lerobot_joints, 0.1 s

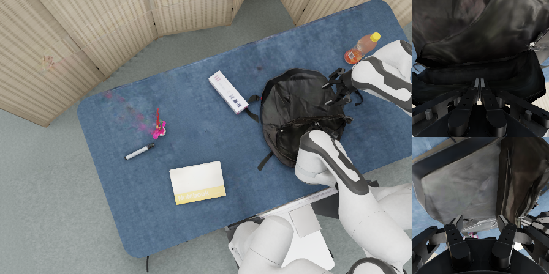R joints 4 -4 -8 -142 35 129 33, 445 -200 180, -3 45 -89, -95 25 16, 59. L joints 45 -44 -93 -155 42 201 47, 350 -126 147, 66 -22 -72, 34 94 3, 1. Camera 248 360 1383, 15 -5 -99, -31 -95 0
{"right_j1.pos": 3.7, "right_j2.pos": -3.7, "right_j3.pos": -7.8, "right_j4.pos": -142.4, "right_j5.pos": 34.7, "right_j6.pos": 129.0, "right_j7.pos": 33.0, "right_grip.pos": 70, "left_j1.pos": 44.7, "left_j2.pos": -43.7, "left_j3.pos": -93.4, "left_j4.pos": -155.3, "left_j5.pos": 41.6, "left_j6.pos": 200.6, "left_j7.pos": 46.8, "left_grip.pos": 2}

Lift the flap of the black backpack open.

{"right_j1.pos": 3.0, "right_j2.pos": -11.7, "right_j3.pos": -7.5, "right_j4.pos": -149.6, "right_j5.pos": 32.3, "right_j6.pos": 132.1, "right_j7.pos": 33.5, "right_grip.pos": 70, "left_j1.pos": 49.1, "left_j2.pos": -39.1, "left_j3.pos": -94.0, "left_j4.pos": -153.2, "left_j5.pos": 44.5, "left_j6.pos": 200.8, "left_j7.pos": 49.3, "left_grip.pos": 0}
